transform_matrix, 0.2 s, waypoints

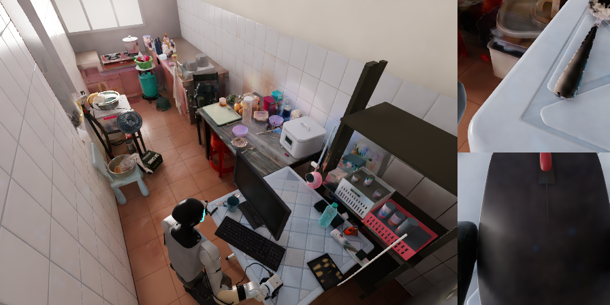R 147 -429 45, 62 -20 -75, -34 -94 -3, 61. L 321 149 65, 98 -4 -20, -2 -100 7, 83. Camera -290 -469 1364, 58 44 -68, 61 -79 0
right matrix: 0.703 -0.340 0.624 0.147 -0.274 -0.940 -0.203 -0.429 0.656 -0.028 -0.754 0.045; gripper: 0.061
left matrix: 0.202 -0.023 0.979 0.321 0.059 -0.998 -0.036 0.149 0.977 0.065 -0.201 0.065; gripper: 0.083

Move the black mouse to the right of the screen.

right matrix: 0.697 -0.374 0.612 0.137 -0.296 -0.927 -0.229 -0.436 0.653 -0.021 -0.757 0.035; gripper: 0.050
left matrix: 0.202 -0.023 0.979 0.321 0.060 -0.998 -0.036 0.149 0.977 0.066 -0.200 0.065
